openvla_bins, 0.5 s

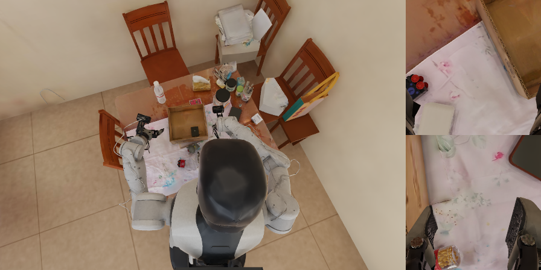R 112 -56 1238, -6 -1 100, 99 -12 5, 74. L -296 -51 1139, 21 -53 82, 96 26 -8, 120. Camera 1255, 1 -33 -94

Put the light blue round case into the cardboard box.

184 131 142 126 129 133 160 128 128 128 128 128 128 255
